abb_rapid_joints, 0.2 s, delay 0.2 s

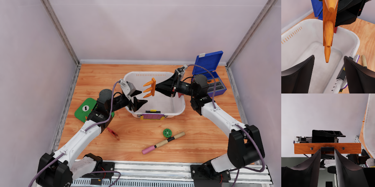R joints 20 91 60 30 -51 89, 341 -16 308, 32 95 0, 1 0 -100, 25. L joints -25 67 46 16 35 1, 304 61 276, 50 -86 -8, -86 -51 5, 56. Camera -89 48 970, 51 3 -86, 3 -100 -1
T_ROB_R: MoveAbsJ [20.0,90.7,60.4,30.3,-50.8,89.3], vmax, fine, tool0;
T_ROB_R: g_MoveTo 25.1;
T_ROB_L: MoveAbsJ [-24.8,67.0,46.3,15.5,35.1,0.7], vmax, fine, tool0;
T_ROB_L: g_MoveTo 55.6;

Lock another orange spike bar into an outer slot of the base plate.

T_ROB_R: g_MoveTo 0.0;
T_ROB_L: MoveAbsJ [-28.3,71.9,50.7,23.2,32.0,0.6], vmax, fine, tool0;
T_ROB_L: g_MoveTo 56.0;
